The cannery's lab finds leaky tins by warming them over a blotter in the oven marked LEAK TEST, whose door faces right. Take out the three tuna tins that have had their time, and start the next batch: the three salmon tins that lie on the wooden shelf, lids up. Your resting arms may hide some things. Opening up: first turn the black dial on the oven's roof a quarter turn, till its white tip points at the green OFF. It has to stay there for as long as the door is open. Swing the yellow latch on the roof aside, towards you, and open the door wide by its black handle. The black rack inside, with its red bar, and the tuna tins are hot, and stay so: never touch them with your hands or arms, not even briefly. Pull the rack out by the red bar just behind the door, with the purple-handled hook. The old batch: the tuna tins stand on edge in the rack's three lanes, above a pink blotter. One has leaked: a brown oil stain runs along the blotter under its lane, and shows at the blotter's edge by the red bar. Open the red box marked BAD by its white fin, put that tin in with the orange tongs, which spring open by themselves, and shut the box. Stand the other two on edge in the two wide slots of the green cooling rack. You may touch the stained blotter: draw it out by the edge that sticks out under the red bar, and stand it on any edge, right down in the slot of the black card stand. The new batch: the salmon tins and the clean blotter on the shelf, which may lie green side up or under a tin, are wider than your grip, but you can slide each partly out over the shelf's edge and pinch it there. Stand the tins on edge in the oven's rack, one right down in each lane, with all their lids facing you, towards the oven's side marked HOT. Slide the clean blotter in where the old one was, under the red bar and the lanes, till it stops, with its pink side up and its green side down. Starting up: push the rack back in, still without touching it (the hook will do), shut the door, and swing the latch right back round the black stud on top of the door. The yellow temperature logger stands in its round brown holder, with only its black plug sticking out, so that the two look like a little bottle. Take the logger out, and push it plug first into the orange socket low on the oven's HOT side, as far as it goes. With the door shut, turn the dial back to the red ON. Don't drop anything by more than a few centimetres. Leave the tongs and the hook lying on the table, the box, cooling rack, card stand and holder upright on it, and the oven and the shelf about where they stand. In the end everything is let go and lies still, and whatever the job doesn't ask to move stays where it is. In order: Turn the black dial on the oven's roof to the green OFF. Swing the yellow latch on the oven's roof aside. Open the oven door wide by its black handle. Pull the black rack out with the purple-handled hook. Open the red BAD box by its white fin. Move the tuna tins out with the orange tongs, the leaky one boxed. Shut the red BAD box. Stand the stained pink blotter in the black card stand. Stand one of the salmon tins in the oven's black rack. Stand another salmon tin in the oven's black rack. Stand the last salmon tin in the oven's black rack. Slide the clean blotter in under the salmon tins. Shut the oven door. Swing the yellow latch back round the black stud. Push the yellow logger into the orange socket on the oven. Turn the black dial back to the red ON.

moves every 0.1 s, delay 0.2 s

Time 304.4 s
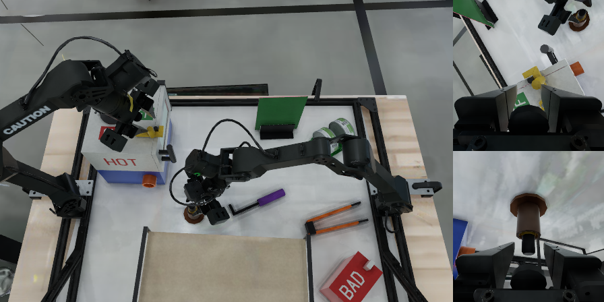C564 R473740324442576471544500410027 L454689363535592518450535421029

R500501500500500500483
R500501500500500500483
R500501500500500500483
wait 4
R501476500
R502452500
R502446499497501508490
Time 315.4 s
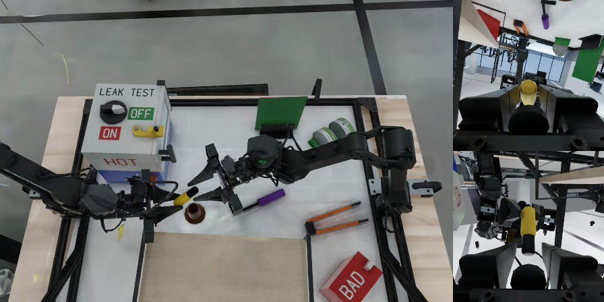C564 R478699322408500462538499408036 L473710318596523513482522596024

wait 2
R509492504
R519484508
R523480510
R523480509
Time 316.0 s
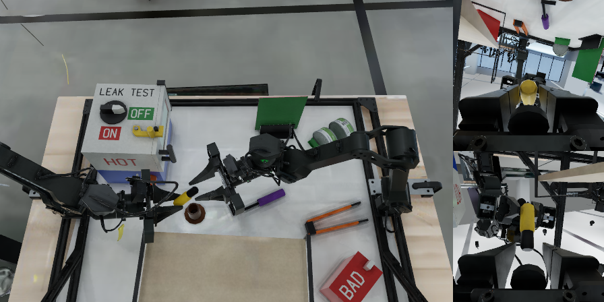C564 R481695323408499462538499408036 L473710318596523513482522596024

R514488505
R505497501
hold
hold
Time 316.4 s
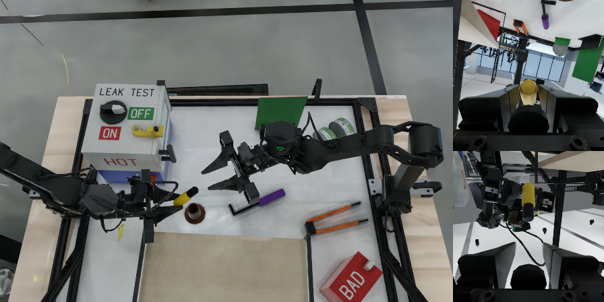C564 R487690326408499461539499408036 L473710318596523513482522596024

hold
L490491510
L479480521
L484486515478495497490
L494496504455491494490
L500498500442488491490
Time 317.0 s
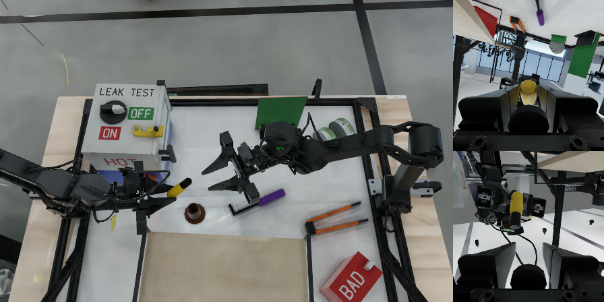C564 R487690326408499461539499408036 L468706323596524513481529594024

L500499501443488491490
L500500500444489492490
L500500500443488492490
L500499500443488491490
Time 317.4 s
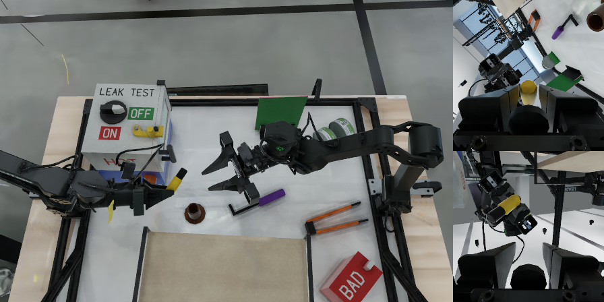C564 R487690326408499461539499408036 L468705323597522513474589538024

L500500500443488491490
L500501500467493495490
L500500500489498499490
hold
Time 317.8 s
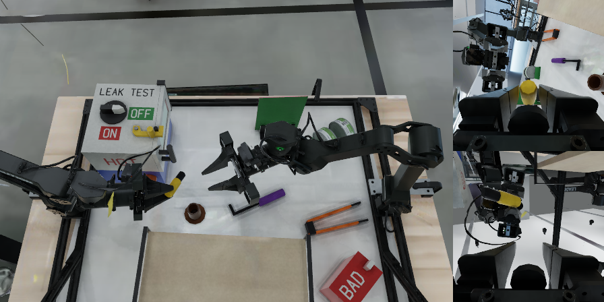C564 R487690326408499461539499408036 L468704323597522514484592465024

hold
hold
hold
hold
